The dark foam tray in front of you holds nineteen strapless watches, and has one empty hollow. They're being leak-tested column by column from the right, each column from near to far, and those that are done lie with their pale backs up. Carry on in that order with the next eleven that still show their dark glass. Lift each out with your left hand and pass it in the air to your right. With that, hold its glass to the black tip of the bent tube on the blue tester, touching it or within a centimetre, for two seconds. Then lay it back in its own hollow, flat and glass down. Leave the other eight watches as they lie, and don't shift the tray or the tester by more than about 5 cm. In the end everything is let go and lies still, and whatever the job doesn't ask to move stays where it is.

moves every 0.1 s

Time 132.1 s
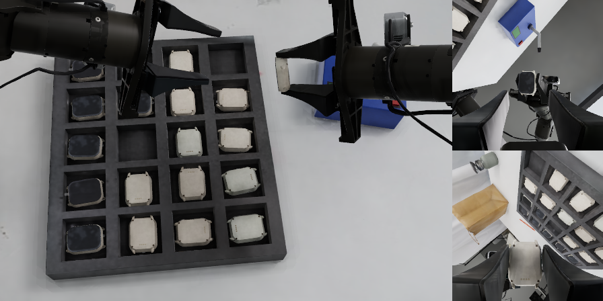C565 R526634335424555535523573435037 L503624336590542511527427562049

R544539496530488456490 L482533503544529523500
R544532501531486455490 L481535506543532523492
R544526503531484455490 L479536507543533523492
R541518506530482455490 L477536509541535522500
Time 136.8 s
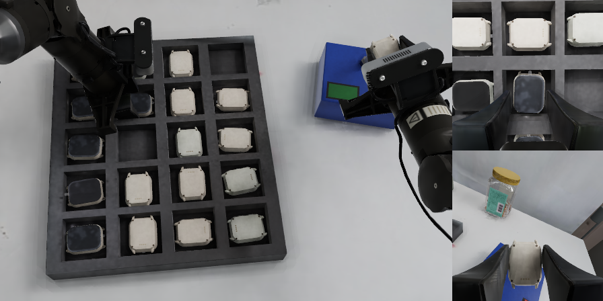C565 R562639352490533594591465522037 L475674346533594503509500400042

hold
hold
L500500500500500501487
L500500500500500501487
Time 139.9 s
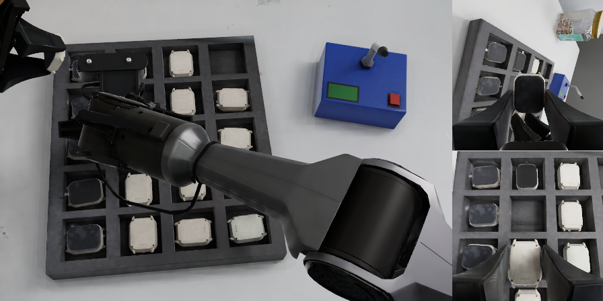C565 R477663334493588547600504509037 L452643350566563541556423530038

R504501498 L498495501
R504501498 L499497500
R504501498
R503501498
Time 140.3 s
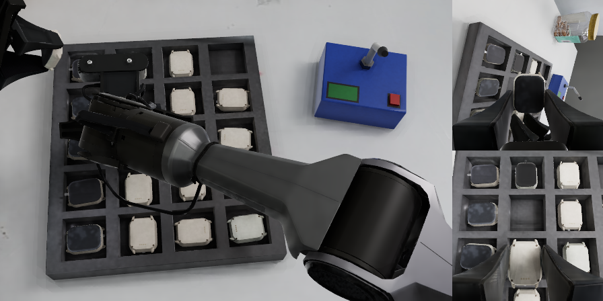C565 R477664333493588546600503509037 L452643350565562543555422529037

R502500499
R502499499
R502499499
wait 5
R498504499501500500490
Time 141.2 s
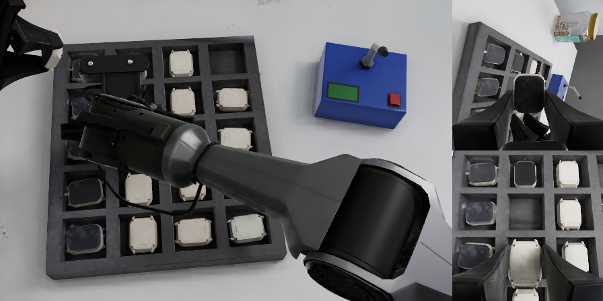C565 R477664333493588546600503509037 L452642350566562542555422529037

R497510498502500499490
R498515498
R498519498
R497521499
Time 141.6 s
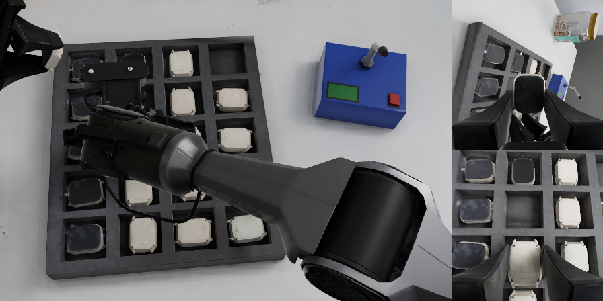C565 R478666333495588548600500509037 L452642350566562542555422529037

R496521500
R496518500
R496516500
R497514500
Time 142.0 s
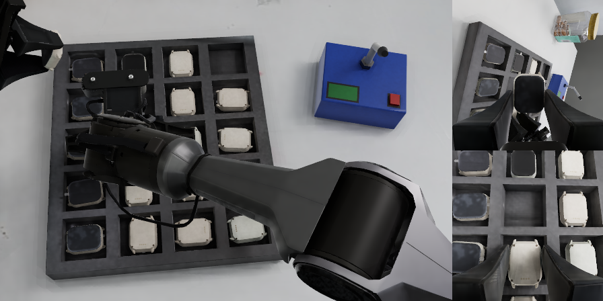C565 R478670333495588548600500509037 L452642350566562542555422529037

R497512500
R497510500
R497509500
R497508500499500501514
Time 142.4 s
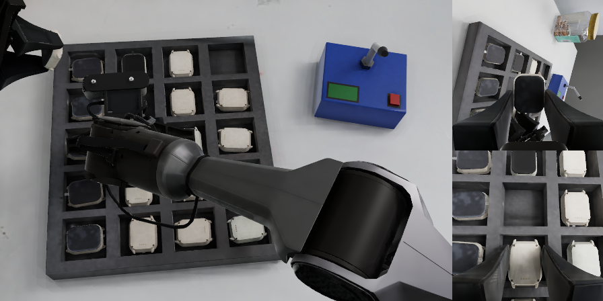C565 R478671333495587548600500509039 L452642350566562542555422529037

R497508499499500501505
R497507500
R498507500
R498506500
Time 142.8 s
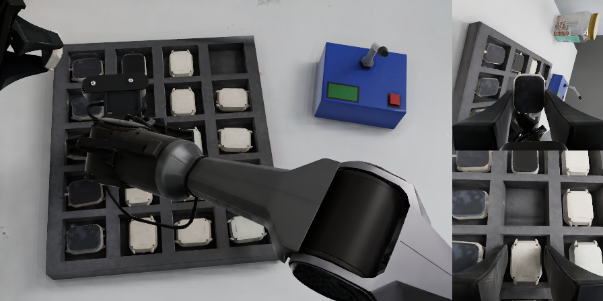C565 R477672333495588548600500510042 L452642350566562542555422529037

R499504500
hold
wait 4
R500492500
R500483500
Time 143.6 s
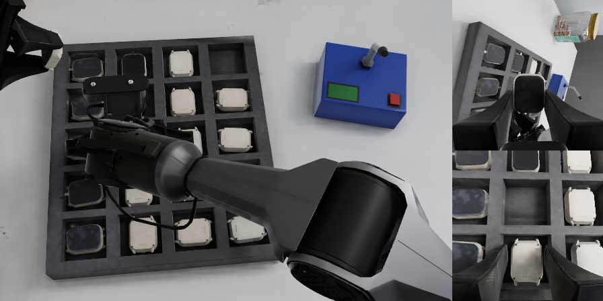C565 R477673333495588548600501510042 L452642350566562542555422529037

R500468500
R499453500
R521453501492506503511
R543463501483512504511
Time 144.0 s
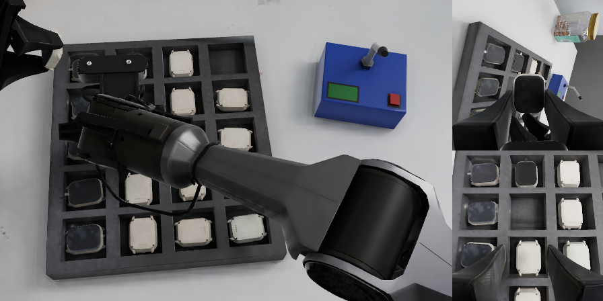C565 R479662333493589544600505506049 L452642350566562542555422529037

R565476496472519509506
R576486489465523513500
R569485479462524521500 L509497501498499498490
R558480473463524527500 L518494502496498495490
